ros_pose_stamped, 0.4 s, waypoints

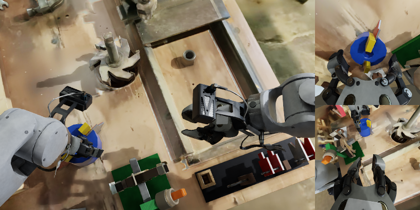R 363 -68 160, 24 80 -55, 92 -37 -14, 32. L 420 192 60, 12 -10 -99, -62 -79 0, 119. Camera 223 42 798, 30 -9 -95, -29 -96 0
right_pose: {position: {x: 0.3634, y: -0.0684, z: 0.1604}, orientation: {x: -0.748, y: -0.464, z: -0.355, w: 0.314}}
right_gripper: {position: 0.0321}
left_pose: {position: {x: 0.4203, y: 0.1922, z: 0.0601}, orientation: {x: 0.942, y: -0.325, z: 0.075, w: 0.026}}
left_gripper: {position: 0.1194}

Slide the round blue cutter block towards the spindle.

right_pose: {position: {x: 0.3916, y: -0.0663, z: 0.1609}, orientation: {x: -0.747, y: -0.507, z: -0.340, w: 0.262}}
right_gripper: {position: 0.0263}
left_pose: {position: {x: 0.4194, y: 0.1921, z: 0.0563}, orientation: {x: 0.942, y: -0.325, z: 0.076, w: 0.027}}
left_gripper: {position: 0.1199}
